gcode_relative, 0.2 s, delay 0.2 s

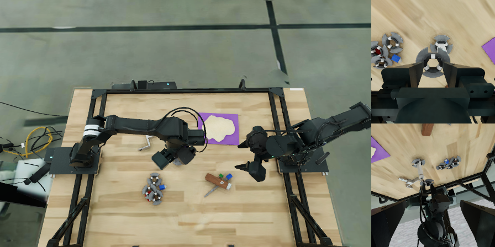R -56 -177 267, 2 72 -70, -94 26 24, 80. L 0 56 133, -2 3 -100, 69 -72 -4, 34. Camera -291 4 1042, 43 1 -91, -1 -100 -1

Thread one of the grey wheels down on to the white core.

T2 G91 G1 X2.2 Y-0.3 Z-0.7 A0.1 B0.1 C0.0 S0.0
